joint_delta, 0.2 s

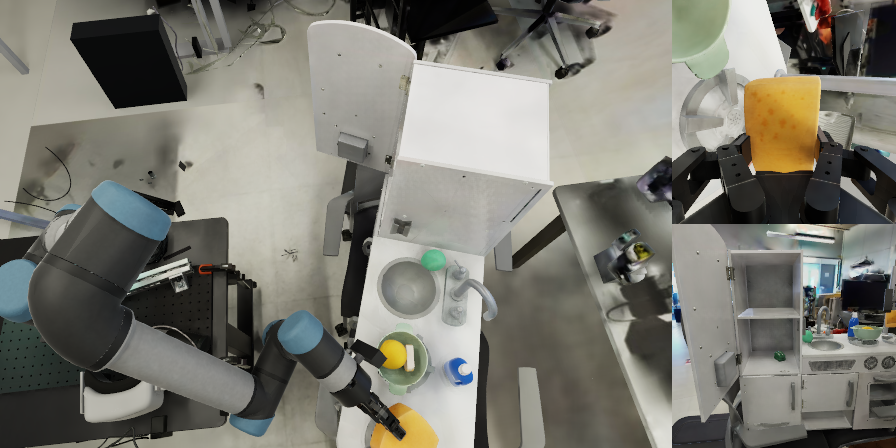R joints -207 -46 97 -196 -106 -80, 739 -301 212, 58 -60 -54, 39 -38 84, 48. Camera 633 -270 1133, 3 41 -91, 100 -7 0

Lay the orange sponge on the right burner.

R495514497485490515460
